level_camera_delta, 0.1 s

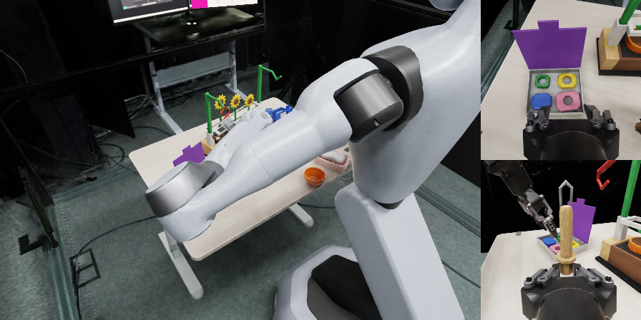R 40 756 826, -89 36 -29, -32 -2 95, 22. L -75 745 742, -36 89 28, 62 0 78, 64. Camera 825, -1 67 74, 100 1 0

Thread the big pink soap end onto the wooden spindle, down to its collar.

R495502497496501501478 L500500500500500500501
